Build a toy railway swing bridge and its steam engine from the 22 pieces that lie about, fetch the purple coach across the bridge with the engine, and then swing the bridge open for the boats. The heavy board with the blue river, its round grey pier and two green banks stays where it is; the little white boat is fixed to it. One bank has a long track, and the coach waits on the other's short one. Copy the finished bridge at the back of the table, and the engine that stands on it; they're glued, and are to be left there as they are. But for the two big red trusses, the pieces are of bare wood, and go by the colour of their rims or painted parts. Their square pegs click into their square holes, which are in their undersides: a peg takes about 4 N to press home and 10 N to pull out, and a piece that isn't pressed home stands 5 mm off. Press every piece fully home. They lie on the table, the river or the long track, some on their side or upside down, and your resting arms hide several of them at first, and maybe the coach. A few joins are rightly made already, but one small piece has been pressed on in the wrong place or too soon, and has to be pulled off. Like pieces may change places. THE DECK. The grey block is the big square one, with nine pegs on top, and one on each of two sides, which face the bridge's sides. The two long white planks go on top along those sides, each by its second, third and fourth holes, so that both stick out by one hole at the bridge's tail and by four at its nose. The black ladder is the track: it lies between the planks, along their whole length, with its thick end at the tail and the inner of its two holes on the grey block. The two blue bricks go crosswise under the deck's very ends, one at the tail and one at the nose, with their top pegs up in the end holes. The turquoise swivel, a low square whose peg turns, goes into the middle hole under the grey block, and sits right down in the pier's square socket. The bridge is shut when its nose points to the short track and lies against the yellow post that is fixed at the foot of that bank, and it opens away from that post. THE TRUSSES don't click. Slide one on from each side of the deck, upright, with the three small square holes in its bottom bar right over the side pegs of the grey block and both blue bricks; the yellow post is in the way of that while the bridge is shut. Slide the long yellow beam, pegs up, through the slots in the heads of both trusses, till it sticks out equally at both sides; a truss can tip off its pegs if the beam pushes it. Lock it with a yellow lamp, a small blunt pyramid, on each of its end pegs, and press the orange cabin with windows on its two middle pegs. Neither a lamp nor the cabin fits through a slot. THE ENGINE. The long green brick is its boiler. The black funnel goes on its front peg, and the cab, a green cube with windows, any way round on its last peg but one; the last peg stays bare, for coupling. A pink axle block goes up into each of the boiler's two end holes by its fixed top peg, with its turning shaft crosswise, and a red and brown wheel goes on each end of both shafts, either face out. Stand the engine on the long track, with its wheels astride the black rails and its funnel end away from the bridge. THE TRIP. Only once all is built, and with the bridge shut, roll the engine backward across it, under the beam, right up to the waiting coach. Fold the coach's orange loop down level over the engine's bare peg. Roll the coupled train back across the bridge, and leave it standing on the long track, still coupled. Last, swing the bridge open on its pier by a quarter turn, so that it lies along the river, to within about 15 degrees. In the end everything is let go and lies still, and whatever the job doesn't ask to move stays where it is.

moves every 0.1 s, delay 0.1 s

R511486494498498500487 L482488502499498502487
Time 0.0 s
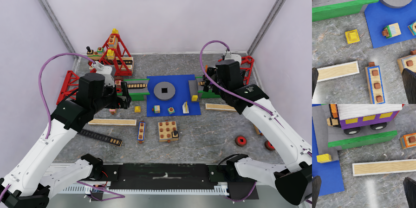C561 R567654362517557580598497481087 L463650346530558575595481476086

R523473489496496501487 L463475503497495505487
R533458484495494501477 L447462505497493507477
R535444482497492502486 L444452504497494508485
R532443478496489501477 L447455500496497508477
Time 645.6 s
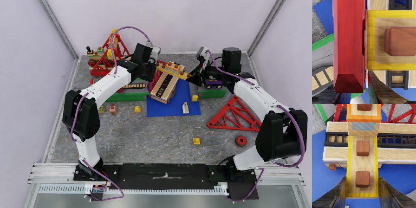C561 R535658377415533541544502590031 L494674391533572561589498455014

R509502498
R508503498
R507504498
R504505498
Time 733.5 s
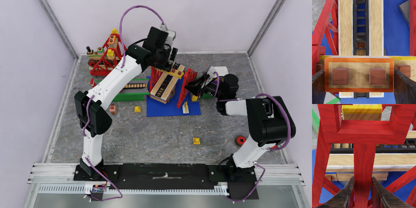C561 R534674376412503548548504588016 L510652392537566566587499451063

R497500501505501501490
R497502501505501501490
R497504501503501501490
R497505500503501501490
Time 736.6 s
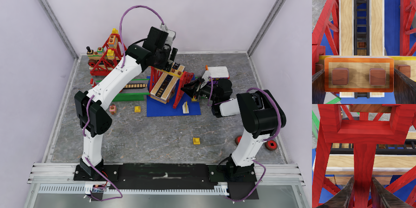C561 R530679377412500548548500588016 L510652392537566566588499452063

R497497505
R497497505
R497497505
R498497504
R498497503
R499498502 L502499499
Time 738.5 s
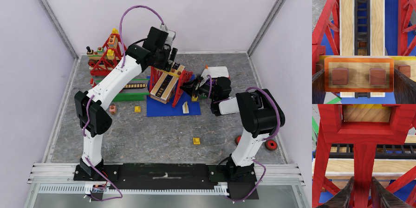C561 R529678378412500547547500588016 L510652392537566566588499452063

R492501505
R494501504
R496501503
R497501502
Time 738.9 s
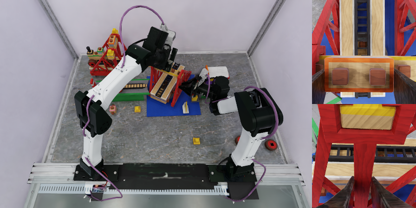C561 R527678379412500547547500588016 L510652392537566566587500452063

R498501502
R498501502
hold
hold
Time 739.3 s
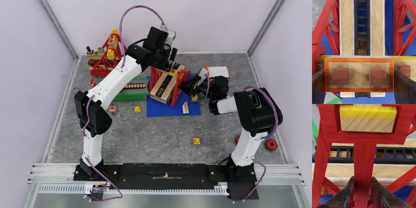C561 R527678379412500547547500588016 L510652392537566566587500451063

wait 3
R499500501
R497500502
R496501503
R495501503500499500490
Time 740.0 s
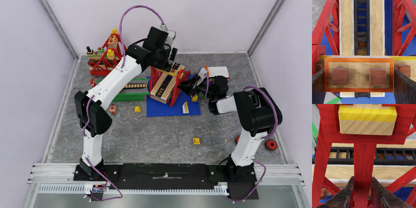C561 R526678380412500547547500588016 L510652392537566566587499452063

R495501503
R495501502
R494501501
R494501501
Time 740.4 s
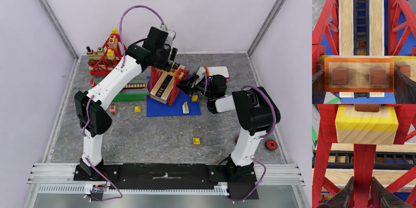C561 R525678381412500547547500588016 L510652392537566566588499452063

R496501501
R498501501
hold
hold
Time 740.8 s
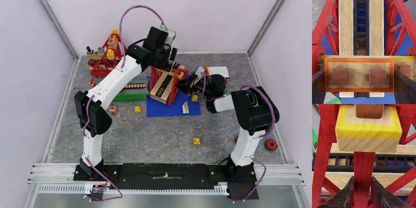C561 R523678382412500547547500588016 L510652392537566566588499452063

hold
R499501500
R498500500501500500490
R498500501
R498499501
R500499502
R501499502500500500490
R501499503499500500490
R502499504498500501490
R502499504
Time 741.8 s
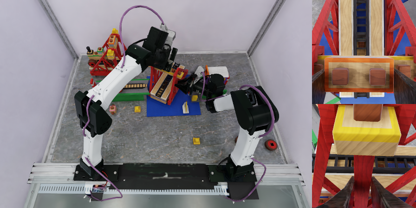C561 R523678382411500547547500589016 L510652392537566566588499452063

R503499505498500502490
R503499504
R503499503499501501490
R502499501
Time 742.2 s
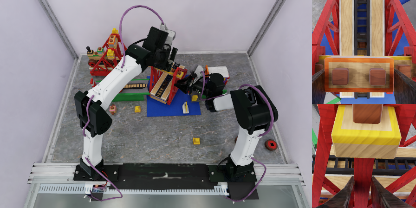C561 R522678382411500545545501589016 L510652392537565566588499452063

R502500500500501500490
R501500500
R501500499501501499490
R500500499
hold
hold
R501500500
R502500501500501500490
R502499502
R503499503499501501490
R503499503
R502499503
R500499502
R499499502500501500490
R498499501
R498500501
R498499501
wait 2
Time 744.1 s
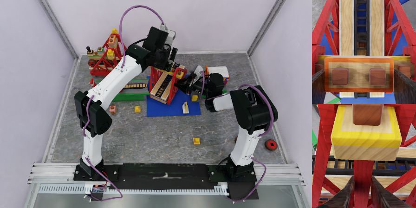C561 R522678383411500546546500589016 L510652392537566566588499452063

hold
R498499502
R498499503
R497499503
R497498504
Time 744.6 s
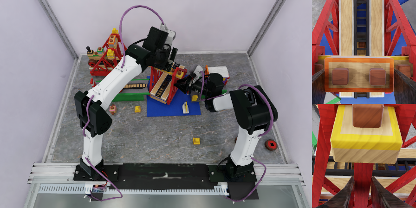C561 R522678383411500546546500589016 L510652392537566566588499452063

R497499503
R498499503
R499499503
R499499503
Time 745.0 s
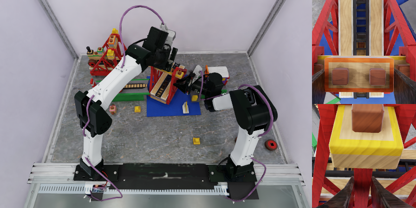C561 R521678383411500546546501589016 L510652392537565566587499452063

R499499503
R499499502
R500499502
hold
hold
R500499501
R500500500
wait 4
L500501500
L500502500
L500503500
L500504500
L500505500
L501506500
L501507500500499500490
L501507499
L501508500
L501509499
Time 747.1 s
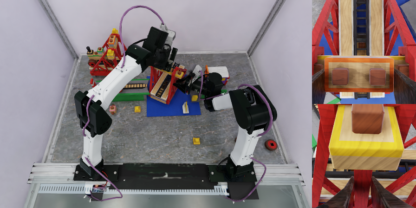C561 R521678383411500546546501589016 L510652392537565566588499452063

L501510500
L501511500500498501490
L501512500
L501513500
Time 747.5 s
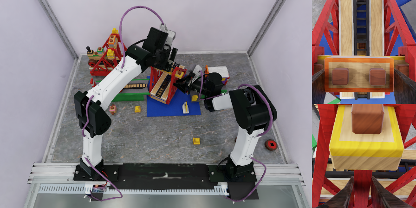C561 R521678383411500546546501589016 L510652392537565567588499452063

L501513500
L501514500
L501515500498498501490
L501516500498497501490
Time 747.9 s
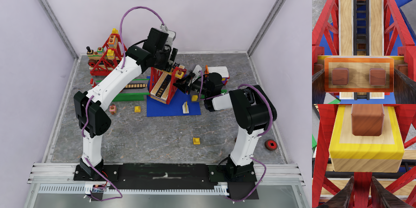C561 R521678383411500546546501589016 L510652392537564567588500452063

L501516500498497501490
L501516500498497501490
L500516500498497501490
L500516500498498501490
L499516500498497501490
L499516501497498501490
